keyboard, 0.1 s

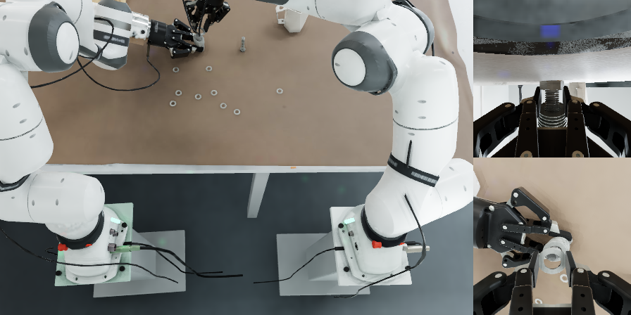R -96 895 785, -33 94 -12, 88 35 31, 35. L -104 965 778, 92 39 2, -1 -3 100, 31. Camera 985, 1 93 37, 100 -2 0

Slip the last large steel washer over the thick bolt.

R> f2 x34 L> x31
